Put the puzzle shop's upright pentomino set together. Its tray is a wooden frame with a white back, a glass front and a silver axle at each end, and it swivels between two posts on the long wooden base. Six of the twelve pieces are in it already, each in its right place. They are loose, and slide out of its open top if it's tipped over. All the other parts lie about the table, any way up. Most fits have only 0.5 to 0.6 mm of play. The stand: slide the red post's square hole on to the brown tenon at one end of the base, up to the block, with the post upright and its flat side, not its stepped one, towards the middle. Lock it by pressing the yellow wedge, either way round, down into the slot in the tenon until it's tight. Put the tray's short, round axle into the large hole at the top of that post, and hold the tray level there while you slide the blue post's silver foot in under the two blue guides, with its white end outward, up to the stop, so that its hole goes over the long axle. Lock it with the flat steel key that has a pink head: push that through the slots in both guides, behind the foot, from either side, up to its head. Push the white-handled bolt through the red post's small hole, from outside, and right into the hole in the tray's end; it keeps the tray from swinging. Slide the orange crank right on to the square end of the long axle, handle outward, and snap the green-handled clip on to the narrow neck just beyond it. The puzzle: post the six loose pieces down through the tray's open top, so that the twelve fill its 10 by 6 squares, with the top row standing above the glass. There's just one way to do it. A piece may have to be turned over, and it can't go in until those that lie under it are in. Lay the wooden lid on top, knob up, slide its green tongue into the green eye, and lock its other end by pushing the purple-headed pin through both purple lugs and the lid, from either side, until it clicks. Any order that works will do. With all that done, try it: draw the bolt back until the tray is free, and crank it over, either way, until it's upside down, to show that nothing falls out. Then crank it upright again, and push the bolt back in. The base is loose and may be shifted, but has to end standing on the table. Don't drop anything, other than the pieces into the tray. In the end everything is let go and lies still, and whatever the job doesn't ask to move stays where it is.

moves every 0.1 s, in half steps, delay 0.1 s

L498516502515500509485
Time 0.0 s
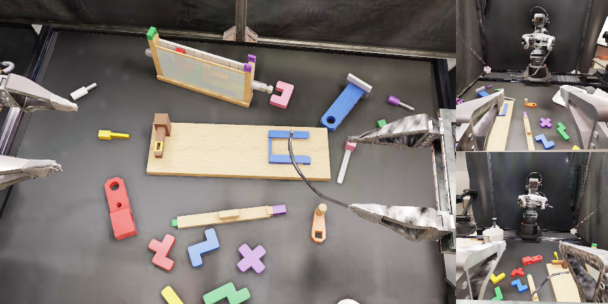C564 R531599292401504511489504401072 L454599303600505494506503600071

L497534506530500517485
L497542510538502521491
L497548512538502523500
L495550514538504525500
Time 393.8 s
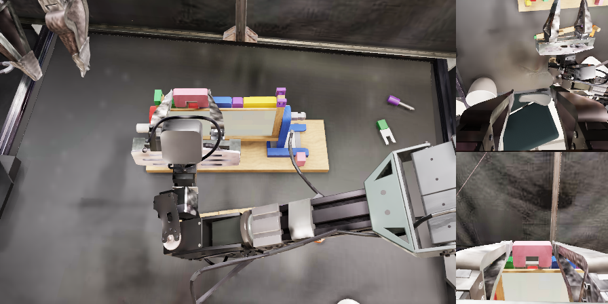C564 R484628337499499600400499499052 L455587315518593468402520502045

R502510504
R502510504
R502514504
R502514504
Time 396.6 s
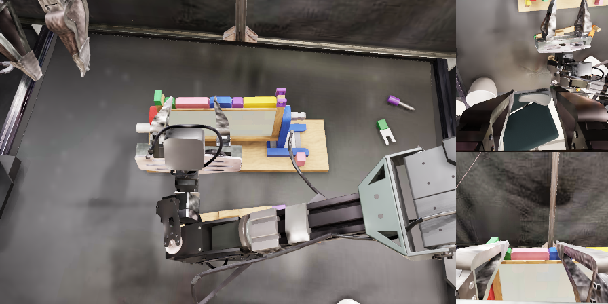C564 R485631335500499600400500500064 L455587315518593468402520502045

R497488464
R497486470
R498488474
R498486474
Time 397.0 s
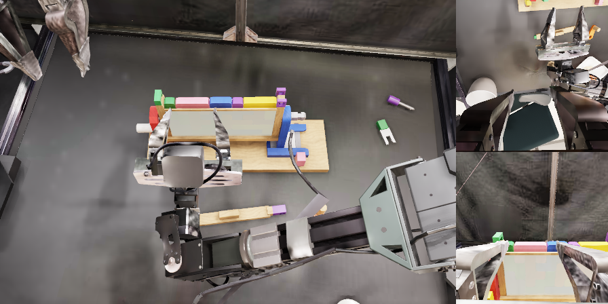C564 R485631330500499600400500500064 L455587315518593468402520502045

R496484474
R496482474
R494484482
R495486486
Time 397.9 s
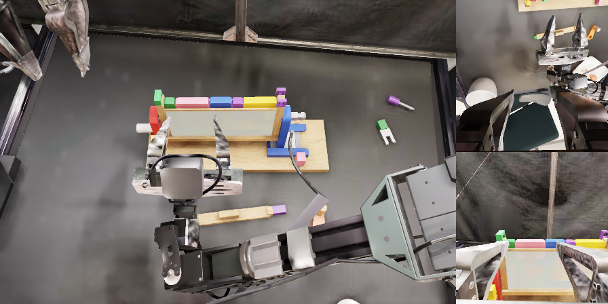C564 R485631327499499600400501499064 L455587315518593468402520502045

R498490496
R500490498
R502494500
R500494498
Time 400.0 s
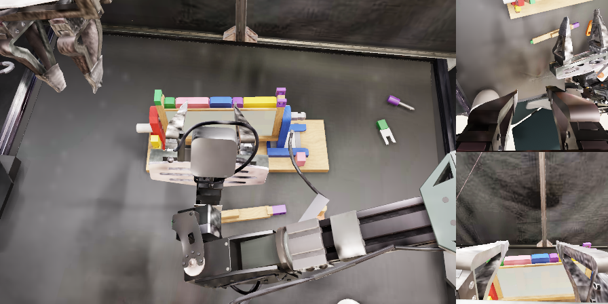C564 R495618327499510600400491500064 L459594313519595474405524520035

R561460505485500509500 L527560488514528497500
R561462507485500507500 L527562488514528495500
R559462507485500507500 L527560488514526495500
R559462509485502507500 L527562490516528495500
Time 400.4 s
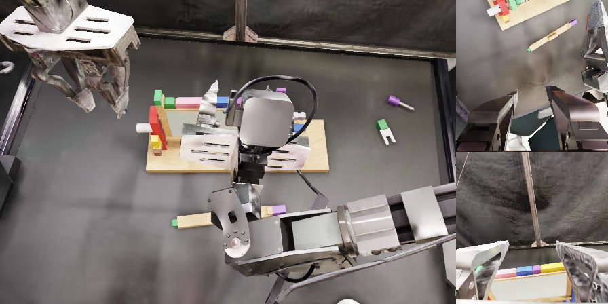C564 R506608328499519598402483502064 L464603311519596478411526537035

R561462509485502507500 L527564488516528495500
R559466509486502505500 L527562488516528495500
R559464511484502505500 L527562490516528497500
R561464511484502503500 L527564490516528495500
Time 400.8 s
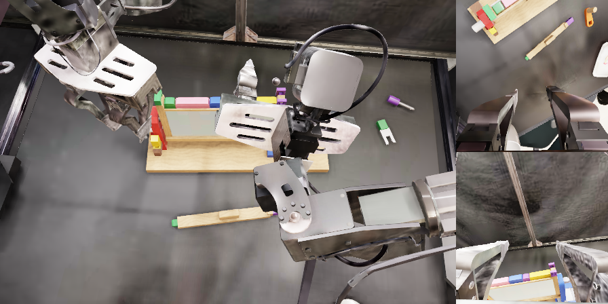C564 R515600328497527596403477504064 L469612310519597483418525552035

R557466511484502503500 L525562490516528495500
R557468511484502505500 L527562488516528495500
R557468513482502506500 L529562487516530495500
R555470511482502506500 L527562488514528495500
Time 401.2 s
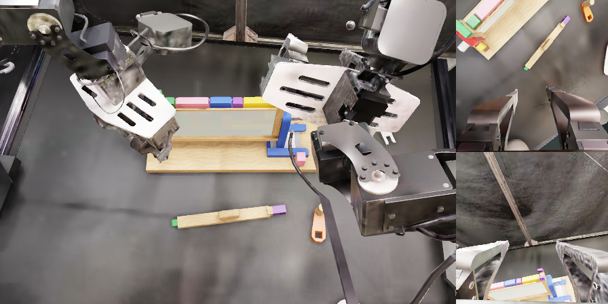C564 R527589329495537593405470507064 L475623307521597489431523568035

R533488509488500501500 L529568487516530495500
R511506507 L533572485519534492500
R494518505499500492500 L525558488516528495500
R492522505501500492500 L525558486516528495500
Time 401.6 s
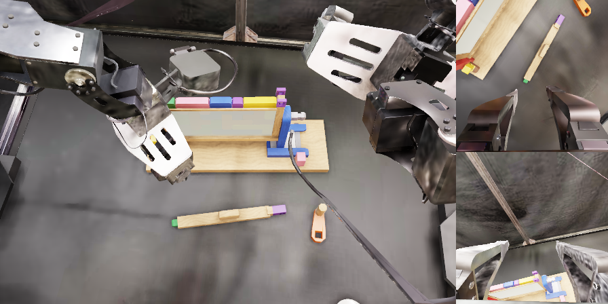C564 R533585330494542591406466509064 L480632306523597493443519580035

R490520505501500492500 L529564487517532492500
R490522505501500492500 L521554490514526495500
R492518503501500494500 L525556488515530493500
R494512503 L529564489517534492500
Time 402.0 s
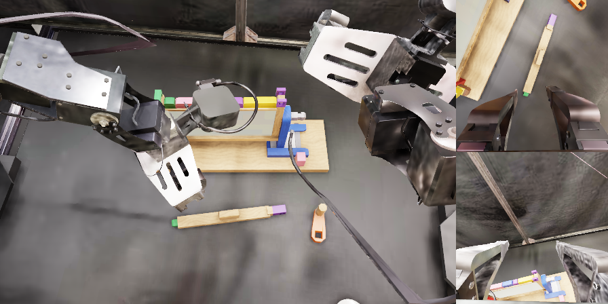C564 R532587330495542591405469509064 L486643304527596498459513590035

R498506502 L521550490514526495500
L521546488516528495500
L521548490517530492500
L517540490513526493500
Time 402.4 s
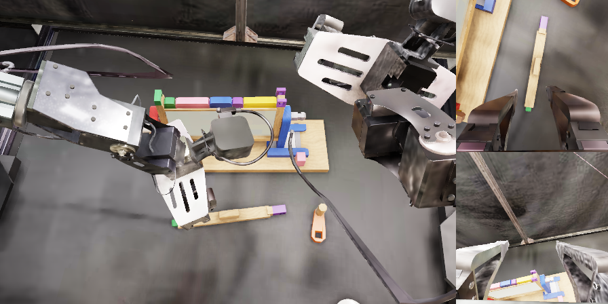C564 R531588330495542591405470509064 L491650302530595501473507596035

L511536493510518495500
L510534499508512497500
L508532499506510497500
L506528499504508500500
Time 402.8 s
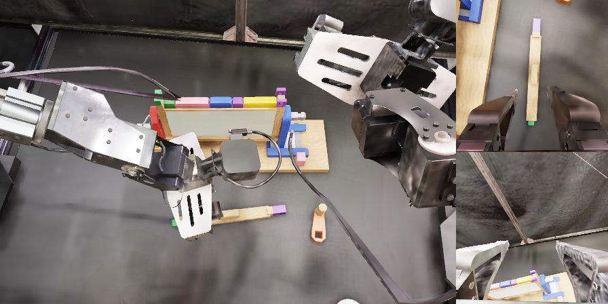C564 R532588330495542591405470509064 L494657301533594503483503598035

L504524498504506500500
L504520498504506500500
L506514497504506498500
L504514498502506498500
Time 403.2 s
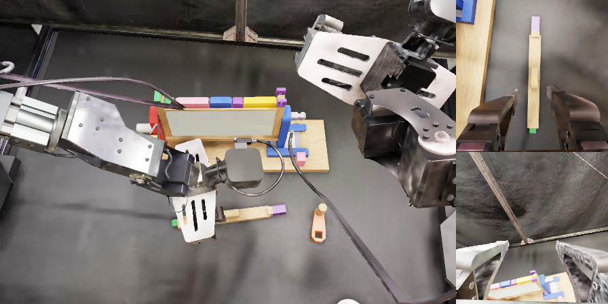C564 R532588330495541591405470509064 L495661301533594504485501599035

L506512497502506498500
L504508500
L502506498
hold
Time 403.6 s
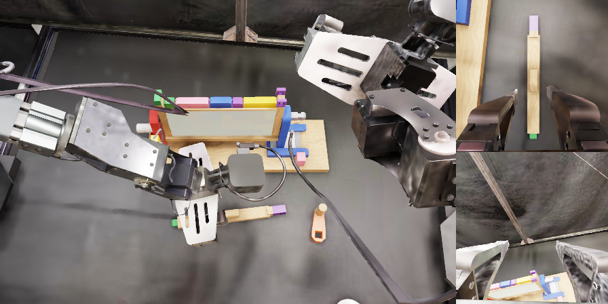C564 R532588330495541591405470509064 L496664301533594504487500599035

L502496498
L502494500
L502494500
L500494500
L500494500
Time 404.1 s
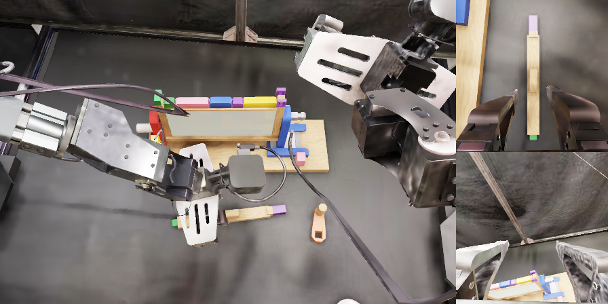C564 R532588330495541591405470509064 L496664301533594504488500599035

L500494498
L500496498
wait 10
L504512502
L508522501
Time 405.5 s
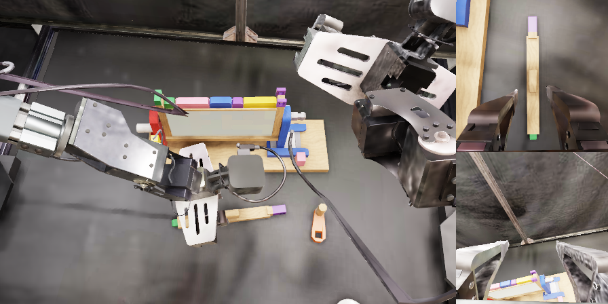C564 R531588330495541591405470509064 L496663301534594504488500599035

L510528501
L506528499
L508526503
L508524503
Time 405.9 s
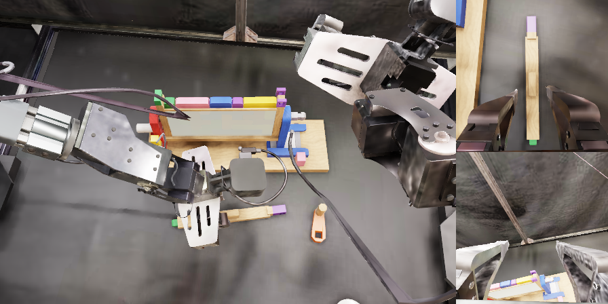C564 R531588330495541591405470509064 L497666301534594504489500599035

L510524503
L510522503
L514522503
L512518503
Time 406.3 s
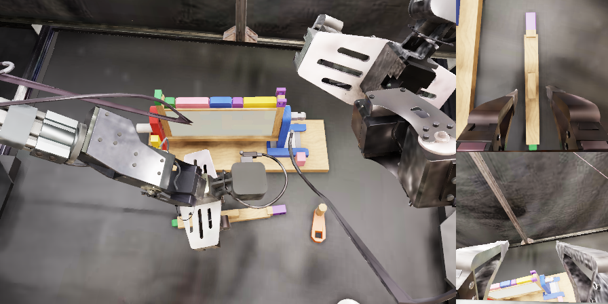C564 R531588330495541591405470509064 L497669301534594504489500599035

L510512501
L508508503
L508506503
L508506503
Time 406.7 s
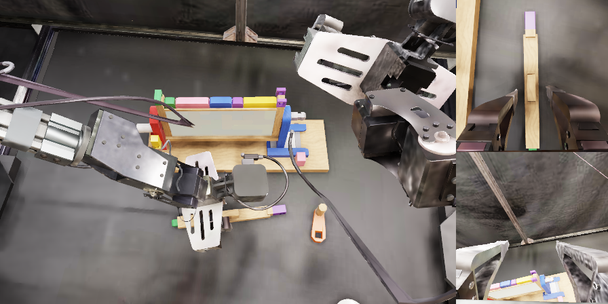C564 R531588330495541591405470509064 L498670301534594504489500599035

L506504503
L504504504
L502502504
hold
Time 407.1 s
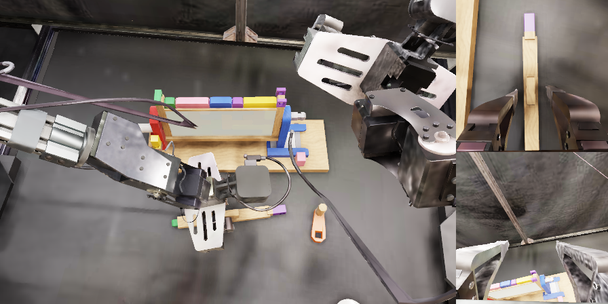C564 R531588330495541591405470509064 L499671301534594504489500599035

L500498504
hold
hold
hold
L498502500500500500465
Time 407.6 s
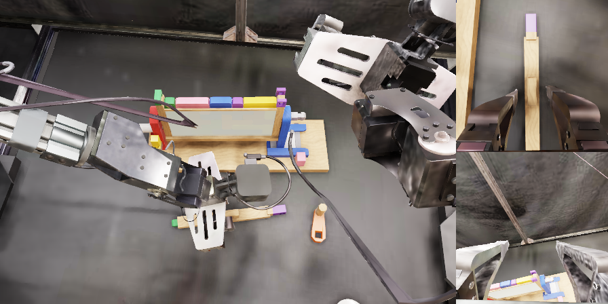C564 R531588330495541591405470509064 L499671301534594504489500599035

L500500500500500500465
L500498500500500500479
L498502500500500500490
L500500502500500500490
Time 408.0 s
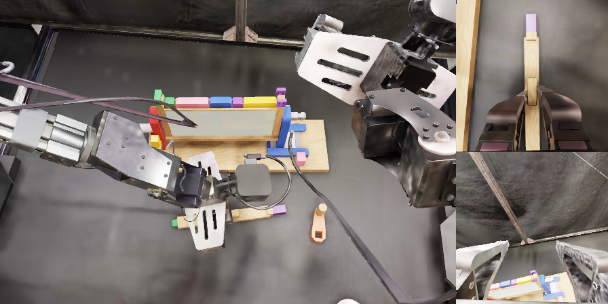C564 R531588330495541591405470509064 L499671301534594504489500599011

L498500500500500500490
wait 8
L500474500
L498450498
L502426498
L508416497
L508440497
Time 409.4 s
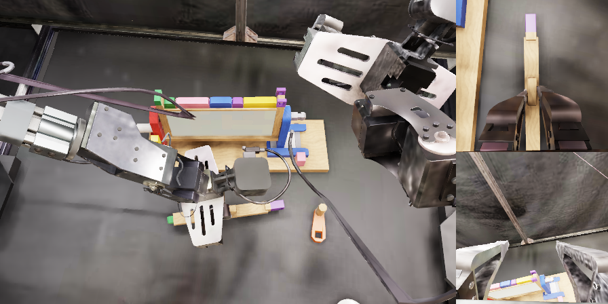C564 R531588330495541591405470509064 L498665301532595504488500599011

L508466497
L508482497
L508486497
L510486497
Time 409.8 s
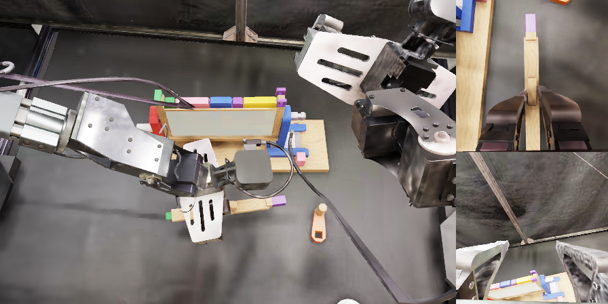C564 R531588330495541591405470509064 L498660301532594504487500599011

L508486497
L506488497
L504492500
L504496498
